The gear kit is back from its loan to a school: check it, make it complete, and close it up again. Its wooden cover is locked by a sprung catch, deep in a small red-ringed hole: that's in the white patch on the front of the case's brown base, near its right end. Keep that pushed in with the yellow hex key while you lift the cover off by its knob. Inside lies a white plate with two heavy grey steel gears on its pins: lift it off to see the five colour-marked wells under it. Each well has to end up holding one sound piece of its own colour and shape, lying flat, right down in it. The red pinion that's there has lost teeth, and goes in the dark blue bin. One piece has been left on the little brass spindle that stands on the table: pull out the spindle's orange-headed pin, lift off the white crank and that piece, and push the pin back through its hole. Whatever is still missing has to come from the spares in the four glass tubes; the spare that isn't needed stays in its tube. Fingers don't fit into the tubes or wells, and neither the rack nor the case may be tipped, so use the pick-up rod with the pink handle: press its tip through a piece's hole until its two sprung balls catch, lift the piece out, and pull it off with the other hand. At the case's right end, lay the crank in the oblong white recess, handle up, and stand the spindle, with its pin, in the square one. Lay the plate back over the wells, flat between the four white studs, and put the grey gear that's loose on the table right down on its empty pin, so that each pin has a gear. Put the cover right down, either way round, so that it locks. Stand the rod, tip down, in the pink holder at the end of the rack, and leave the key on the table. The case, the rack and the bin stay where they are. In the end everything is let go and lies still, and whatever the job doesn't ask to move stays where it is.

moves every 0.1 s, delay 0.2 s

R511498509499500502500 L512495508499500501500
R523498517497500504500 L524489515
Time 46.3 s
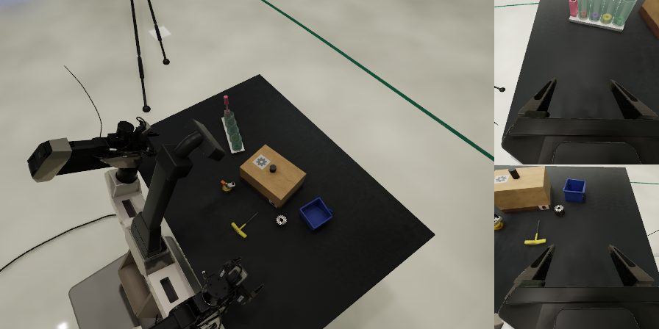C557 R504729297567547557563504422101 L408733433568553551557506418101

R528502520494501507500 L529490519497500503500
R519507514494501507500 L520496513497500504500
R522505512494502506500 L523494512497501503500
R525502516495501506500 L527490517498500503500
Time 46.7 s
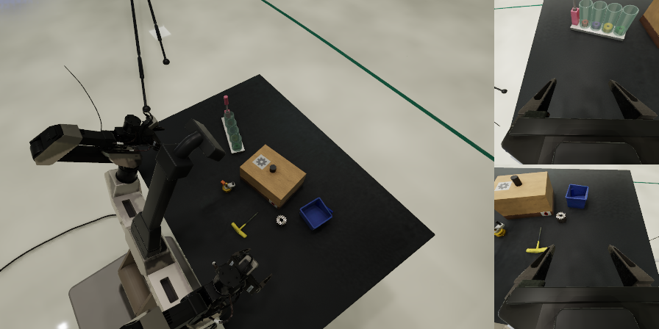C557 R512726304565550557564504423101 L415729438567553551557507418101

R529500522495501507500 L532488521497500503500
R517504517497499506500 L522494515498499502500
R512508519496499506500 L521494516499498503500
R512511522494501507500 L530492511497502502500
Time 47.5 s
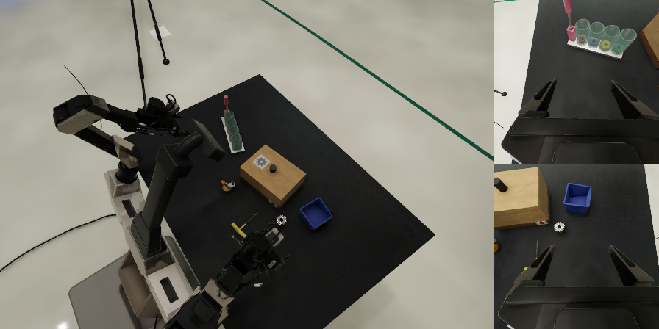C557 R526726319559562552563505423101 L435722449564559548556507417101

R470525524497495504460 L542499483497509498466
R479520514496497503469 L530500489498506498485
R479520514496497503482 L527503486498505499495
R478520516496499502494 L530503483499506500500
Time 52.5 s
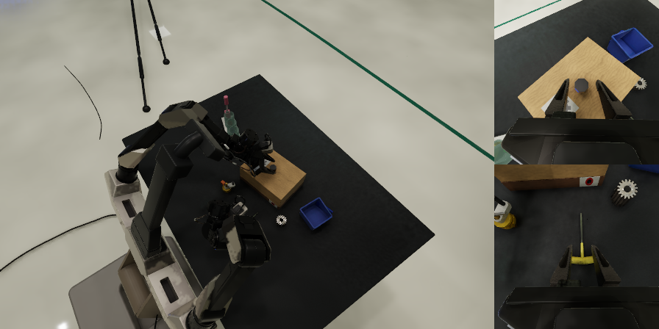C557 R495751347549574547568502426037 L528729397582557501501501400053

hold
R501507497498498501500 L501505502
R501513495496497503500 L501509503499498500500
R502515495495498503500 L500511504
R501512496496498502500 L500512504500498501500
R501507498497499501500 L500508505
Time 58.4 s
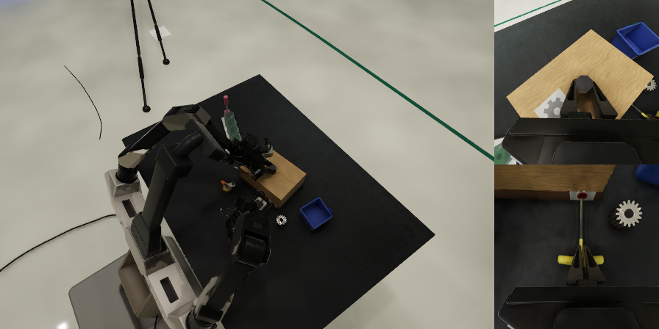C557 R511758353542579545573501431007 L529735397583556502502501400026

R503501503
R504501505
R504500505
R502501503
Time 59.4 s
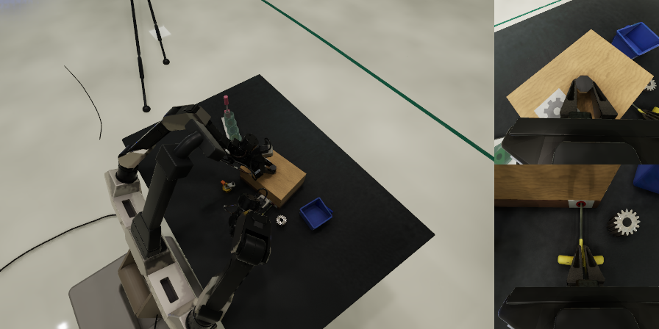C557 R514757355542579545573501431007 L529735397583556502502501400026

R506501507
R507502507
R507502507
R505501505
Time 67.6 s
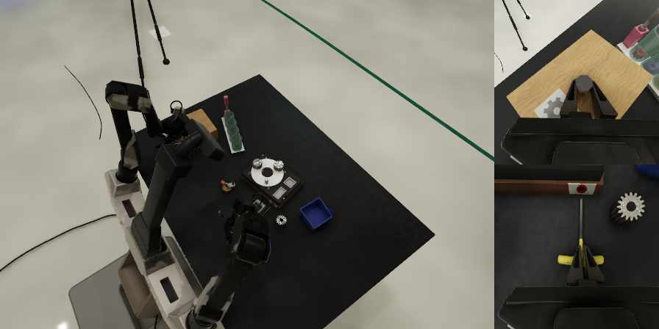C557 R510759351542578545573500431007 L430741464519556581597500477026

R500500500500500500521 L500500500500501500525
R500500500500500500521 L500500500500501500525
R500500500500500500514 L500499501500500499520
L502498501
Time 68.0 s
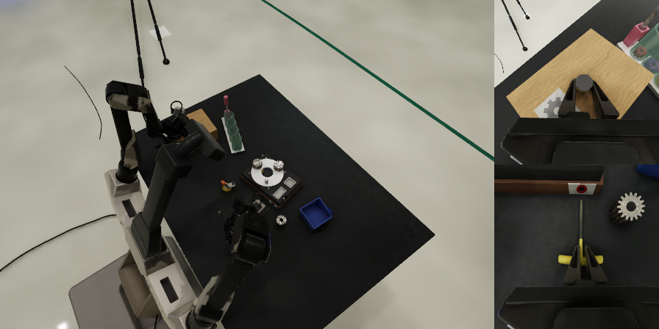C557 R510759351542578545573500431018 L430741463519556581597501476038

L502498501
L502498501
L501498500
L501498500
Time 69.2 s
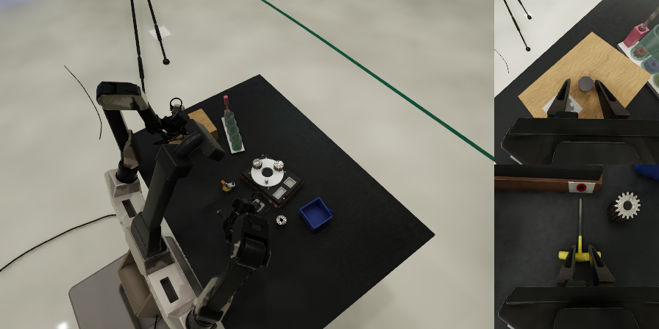C557 R509756351541579546575500434032 L430736463519558579596504474051

R510489508505494497500 L520486491499509499500
R510487513507489497500 L529494485498513503500
R511487513507491497500 L528496486498513503500
R511487511507493497500 L528499485498512503500
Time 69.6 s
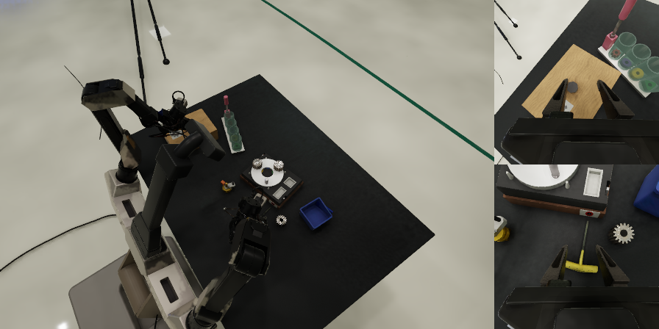C557 R512750356535573559584503447054 L437727460532559574591503458058

R510486513507491497500 L532501483498513503500
R511486512507491497500 L534502482497513503500
R511488512507490498500 L534502482497513503500
R510489512506489497500 L535501481498514503500
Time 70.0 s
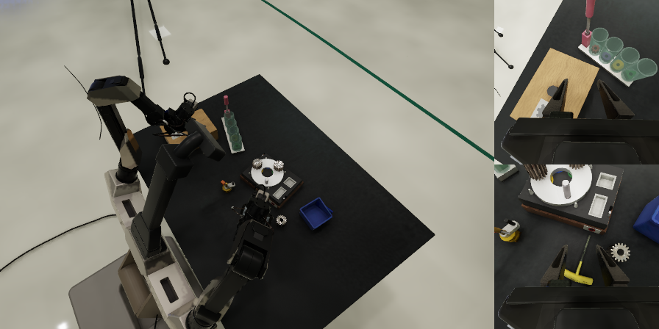C557 R515746361528566570592504460054 L449726454542562566582506443058

R510490512506491497500 L533502482498513503500
R510490512506491498500 L533503481498513503500
R511489512506490497500 L534502481498514503500
R511490512506490497500 L533502481498513503500
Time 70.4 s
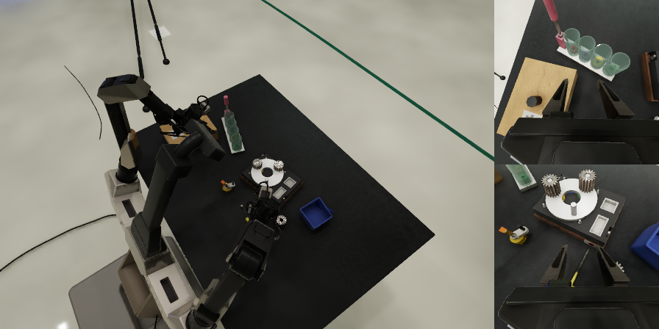C557 R518741366518558580597504475054 L462726447550566556570507429058

R510491511505491498500 L533502482498513504500
R509492511505492498500 L534502481498514504500
R508492510505492498500 L533501482498513503500
R506495507503495499500 L533503482498513503500
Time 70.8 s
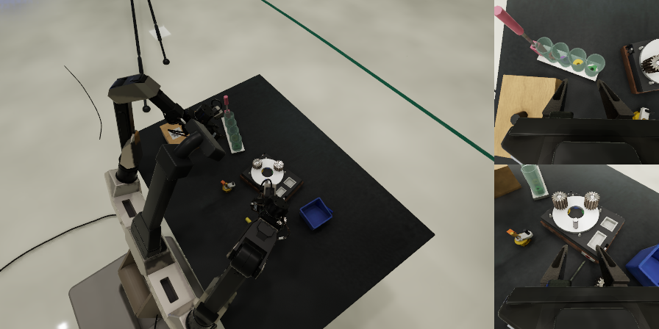C557 R521737370508550586600501490054 L474726440557569544556507417058

R505497504501498499500 L534503481498513503500
R503498503501498499500 L532504482498512503500
R502499502 L532506482498513503500
L533508481498514504500
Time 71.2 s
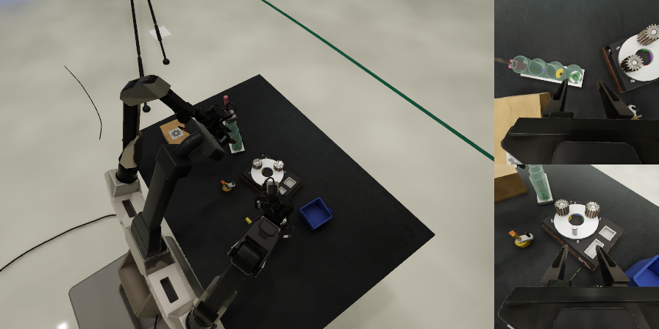C557 R523735373503547588600500497054 L487726434561572532540507408058

L531508482498512504500
L532511483499512503500
L533514483499513503500
L530515484498512504500
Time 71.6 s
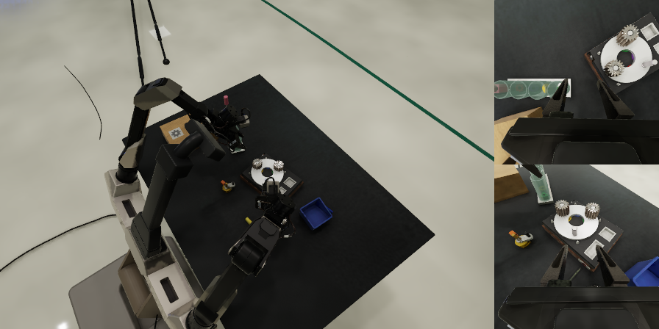C557 R523735373502547588600499498054 L499728427563575519522505403058

L529517485498512504500
L530517485499512503500
L528517486499511503500
L517514491499507503500
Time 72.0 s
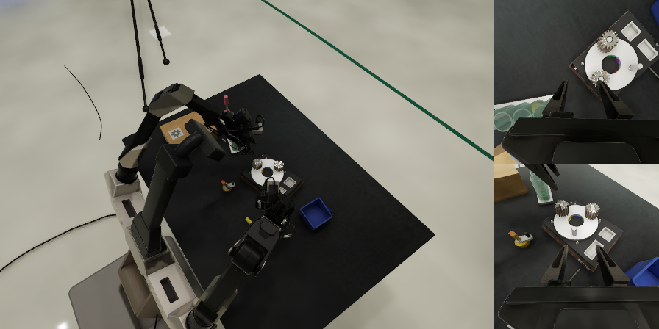C557 R523735373502546589600499498054 L511732420563578505504503400058

L514512494499505503500
L514510494499506502500
L515508495500506501500
L511510495500505502500
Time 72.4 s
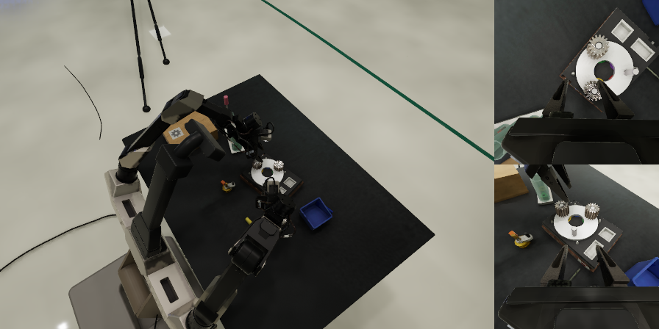C557 R523735373502546589600499498054 L518736416560580496492501400058

L509508496500503502500
L507506497500503501500
L507506497500503501500
L506506498500503501500
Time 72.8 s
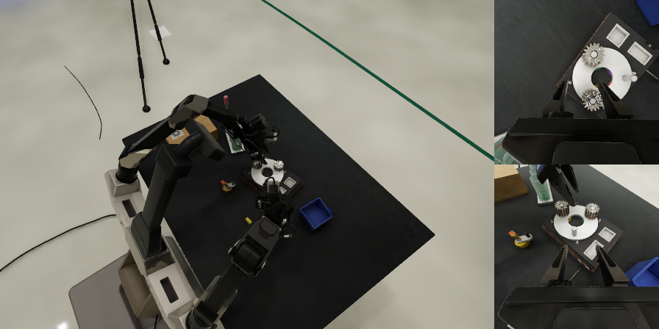C557 R523735373502546589600499498054 L523738414559581492486501401058

L507506497499503501500
L505505498
L503504500
L501503500
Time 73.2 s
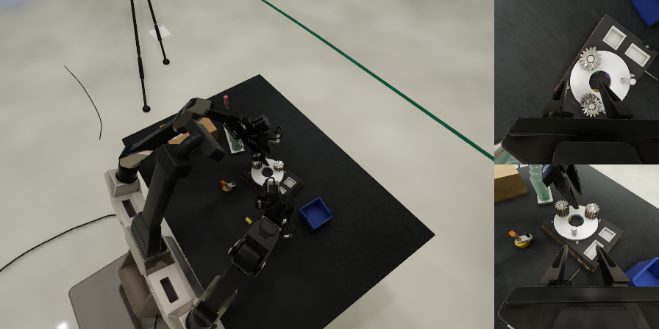C557 R523735373502546589600499498054 L525739412558581489482500402058

L500502501
hold
hold
hold
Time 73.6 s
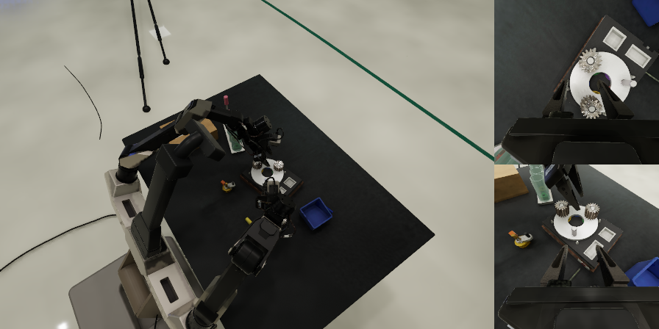C557 R523735373502546589600499498054 L526740412558581489482500402058

L500509502
L500515503501500501500
L499515504
L500512502500499501500
L500511501500499501500
L500510500500500502500
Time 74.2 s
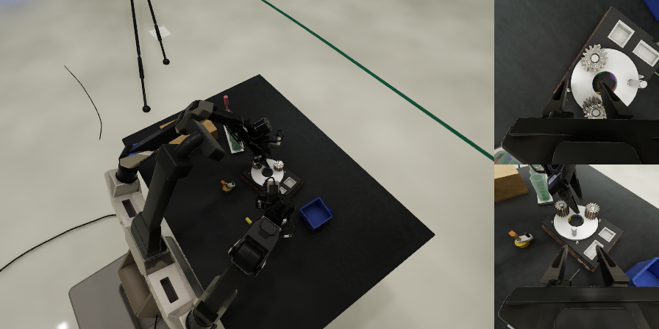C557 R523735373502546589600499498054 L526744413557582490482500402058

L500507500
L501506500
L501506500
L500508500
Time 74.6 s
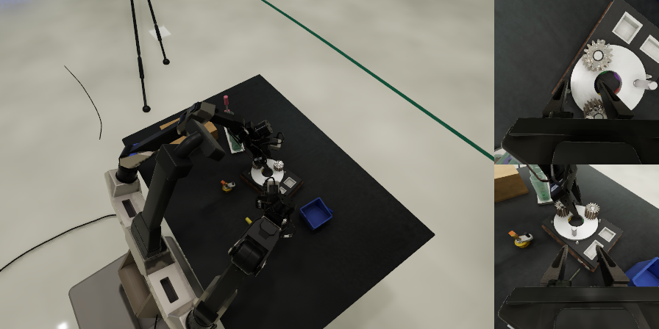C557 R523735373502546589600499498054 L526747413555583490482500402058

L500508500500500501500
L499505500500500501460
L500502500500500501460
L500502500500500501460
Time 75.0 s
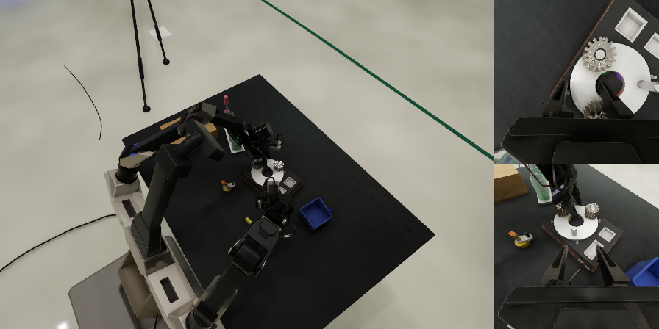C557 R523735373502546589600499498054 L526749413555583490482500402053

L500502500500499501460
L499502500500499500460
L500502500
hold
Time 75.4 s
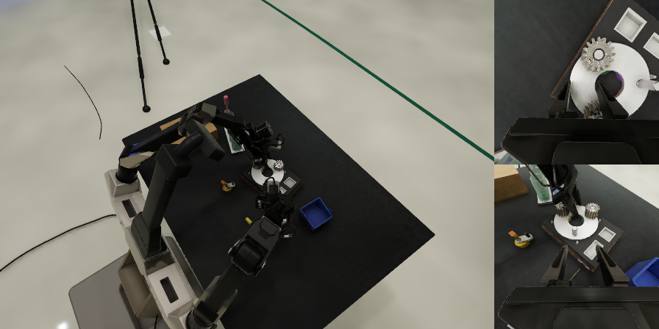C557 R523735373502546589600499498054 L526749413555583489481500402047

hold
L500502500
L499502500
hold
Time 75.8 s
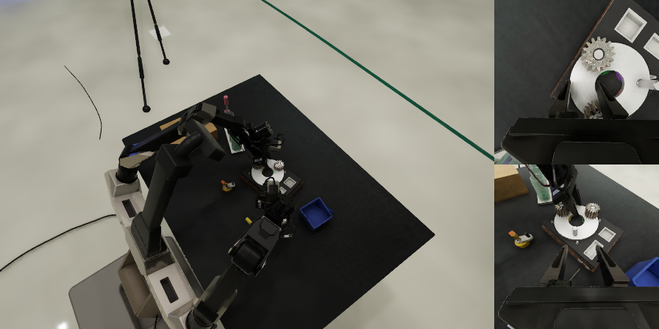C557 R523735373502546589600499498054 L526749413555583490482500402047

hold
L502495498
L505488497499500498490
L505481497499500496490
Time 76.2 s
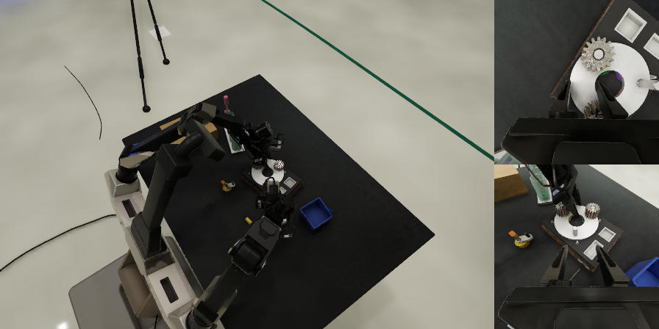C557 R523735373502546589600499498054 L526749413555583490482500402047

L504473499499500495490
L504469500499500495490
L505463500499500493490
L493464495499502492490
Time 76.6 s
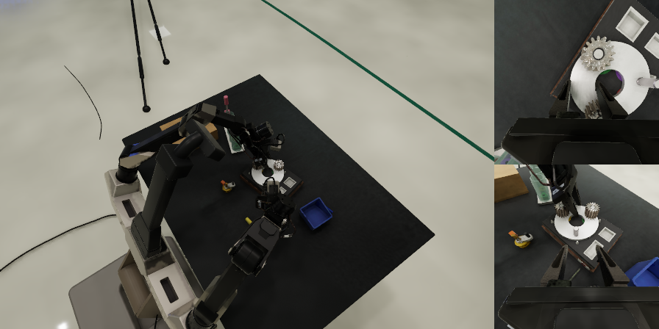C557 R523735373502546589600499498054 L525749413553584490483499401046

L480465490499504491490
L469465487499506493490
L461470483498507497490
L458478480498507499490
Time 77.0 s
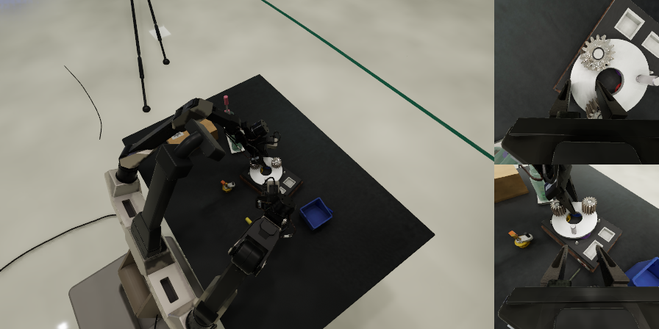C557 R523735373502546589600499498054 L521745414557582492485502401045

L458481481499507499490
L460480484499507498490
L470472488498505493490
L473470491498503492490
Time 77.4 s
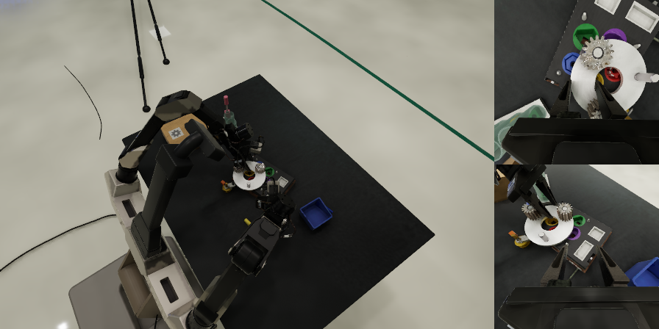C557 R523735373502546589600499498054 L503746408551585488477500403045

L474470489498503492490
L473471488498503492490
L473472488497503492490
L473472488497503492490
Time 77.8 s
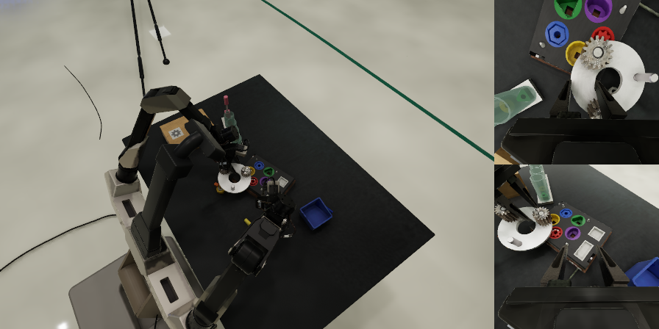C557 R523735373502546589600499498054 L488745405549586487473500404044

L474473489497503492490
L474474488497504492490
L474476488497503492490
L473478488496503492490
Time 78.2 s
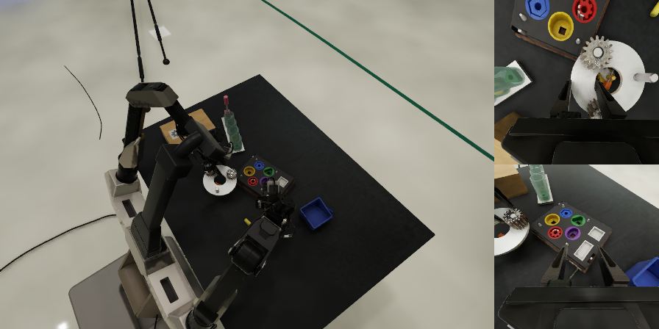C557 R523735373502546589600499498054 L474743401548586485469501405044

L473480488496504493490
L476490489496504493490
L479499488496505493490
L481504489497505494490
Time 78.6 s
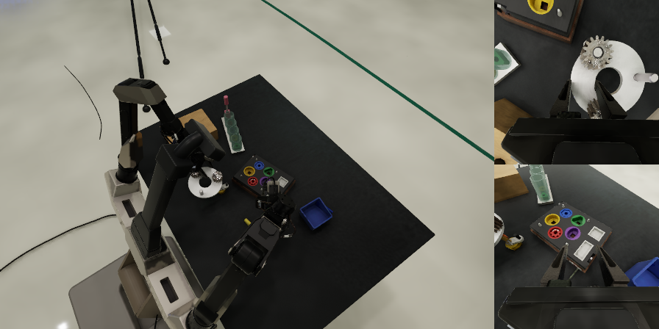C557 R523735373502546589600499498054 L460742398548586483465501406044

L490511491497505495490
L501514494497504495490
L506515497497502496490
L505513498498501496490
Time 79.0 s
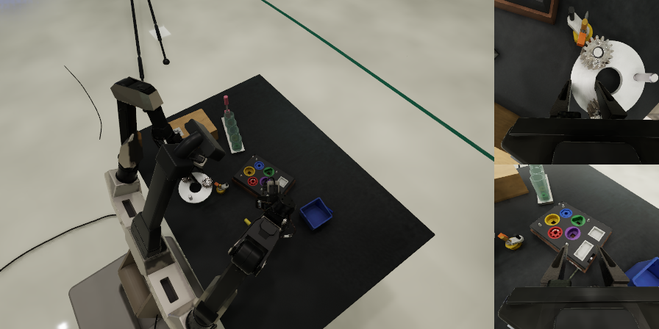C557 R523735373502546589600499498054 L451750395547586479459500409044

L506507497498501496490
L508503496497501496490
L509501496497501495490
L507502498499501495490
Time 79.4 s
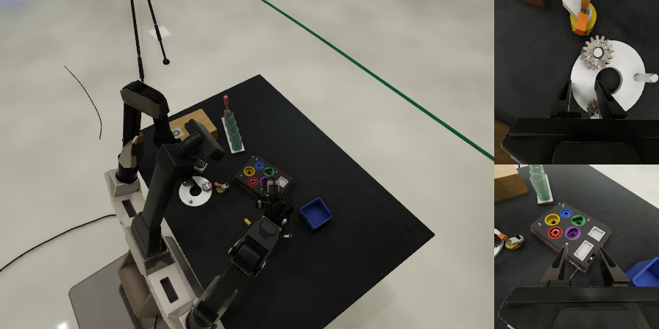C557 R523735373502546589600499498054 L450757395546586478458499409045

L506502499500501496490
L505502501
L504503502
L503504502
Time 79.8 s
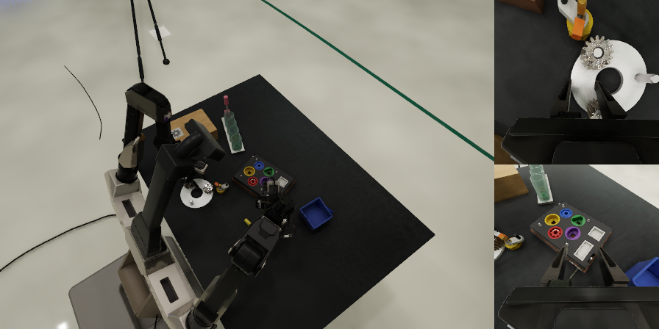C557 R523735373502546589600499498054 L451759393549584475458497409044

L503506503
L500505503
L499505504
L499505504
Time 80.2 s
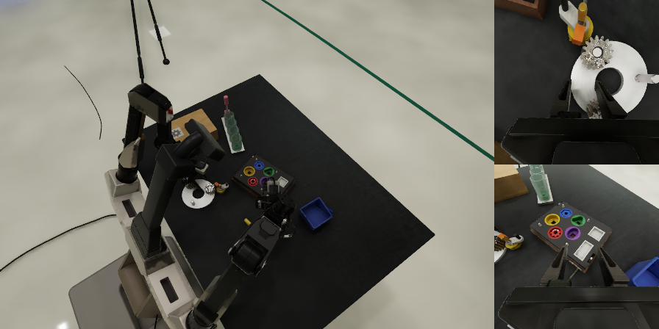C557 R523735373502546589600499498054 L453759393552581474458498409044

L499505504
L499505504
L499505504
L499505504
L499505504
L499505504
L499505504
L499505504
L498505504502501502490
L499505504
R496503508497506502512 L496505499
R492506517493512504512 L494504495
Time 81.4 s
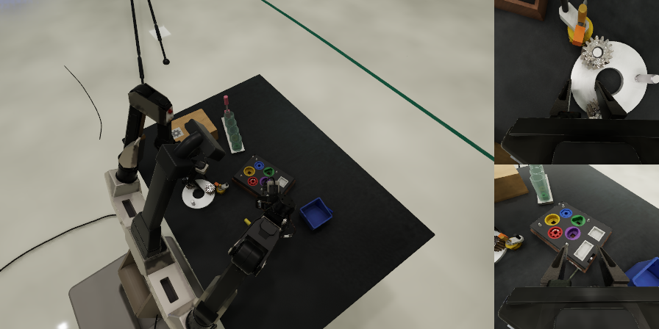C557 R523735373502546589600499498054 L453759393552581473457497410044

R485507524493513504507 L492503491
R485507524493513503500 L490504489502502501490
R485508523492512504500 L489503488502503502490
R486508523492512504500 L488503487501503502490
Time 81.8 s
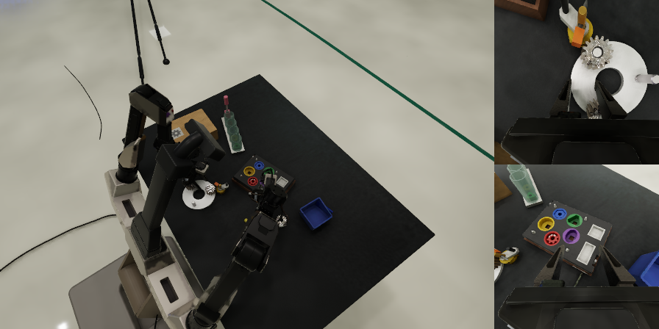C557 R522737379517555582598502479066 L453759391553581476461498408044

R487508524492513503500 L488503487501504502490
R486509524492513503500 L488503487501504502490
R486509522492511503500 L490503491501504502490
R488508519493509503500 L492503494500504502490
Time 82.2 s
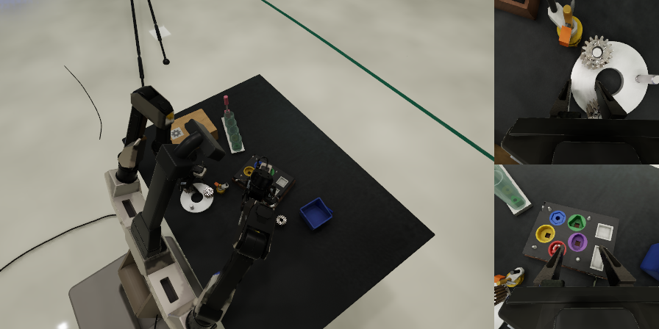C557 R518740387529565570591503459066 L451759388553581477461499408044

R490506516495507502500 L493503497500503502490
R494504510497504501500 L493503498501503502490
R495504508497503501500 L493503498501503502490
R496503507497505501500 L493503497500503502490
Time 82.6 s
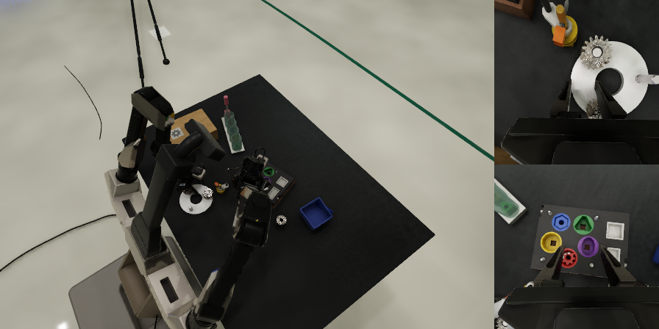C557 R515743393535572560585503447066 L451759387553582477461499408044

R494502509498504501500 L493503498500503502490
R494503508498504501500 L494503499501503502490
R495503507497504501500 L494503499
R495503507497504501500 L494503499
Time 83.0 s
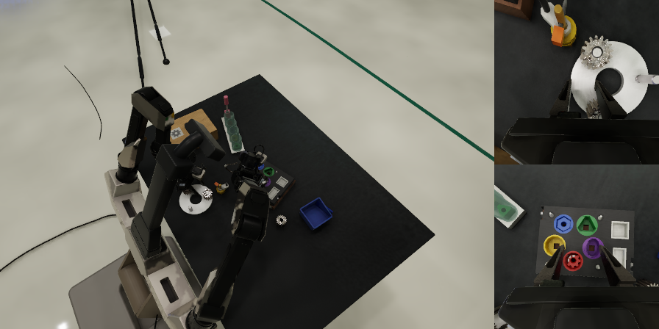C557 R513744396538574555581502441066 L451759386553582476460499408044

R496502506498503500500 L494503499
R497501504 L495503499
R498501501 L495502500
L495502500
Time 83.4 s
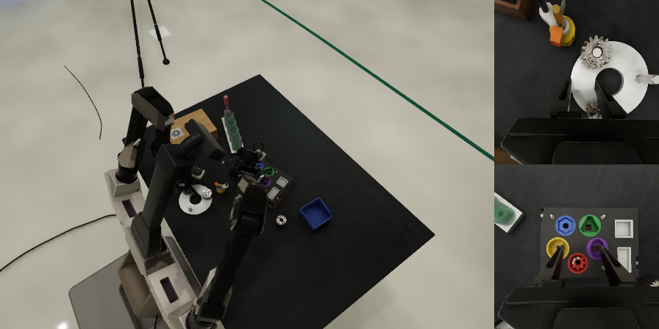C557 R512744398540576551578501438066 L450759386553582476459499409044

L496502500
L496502501
L496502501
L496502501
L496502501
L497502501
L497502501
